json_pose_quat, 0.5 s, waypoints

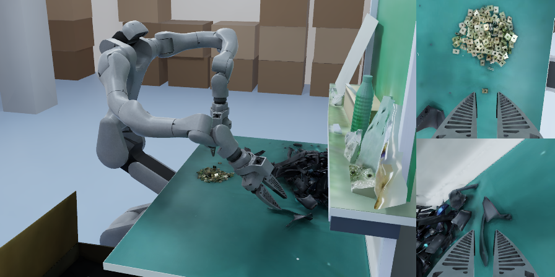R 722 -329 67, 59 31 -75, -21 -84 -51, 41. L 367 63 48, 0 0 -100, -99 -15 0, 43. Camera 964 -1733 812, -32 88 -34, 94 34 0
{"right": {"position": [0.722, -0.329, 0.067], "rotation": [0.222, -0.917, 0.180, -0.279], "gripper": 0.041}, "left": {"position": [0.367, 0.063, 0.048], "rotation": [0.003, 0.760, -0.650, 0.000], "gripper": 0.043}}

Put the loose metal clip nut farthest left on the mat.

{"right": {"gripper": 0.042}, "left": {"position": [0.371, 0.064, 0.015], "rotation": [0.000, 0.759, -0.651, 0.004], "gripper": 0.029}}
